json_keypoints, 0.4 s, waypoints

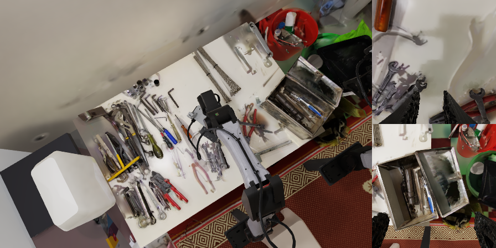R 274 -272 306, 44 1 -90, 0 -100 -1, 94. L 396 159 91, 1 -5 -100, 39 -92 6, 28. Camera 316 335 1032, 16 -10 -98, -53 -85 0
{"right": {"points": [221.9, -274.0, 413.8, 274.2, -215.4, 306.7, 274.3, -329.3, 305.1]}, "left": {"points": [394.7, 166.0, 210.4, 405.8, 137.6, 91.9, 387.2, 181.3, 89.2]}}

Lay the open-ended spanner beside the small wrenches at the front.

{"right": {"points": [221.7, -274.0, 413.9, 274.1, -215.4, 306.8, 274.1, -329.3, 305.1]}, "left": {"points": [373.1, 39.3, 204.8, 375.5, 4.9, 86.9, 335.7, 38.7, 87.8]}}
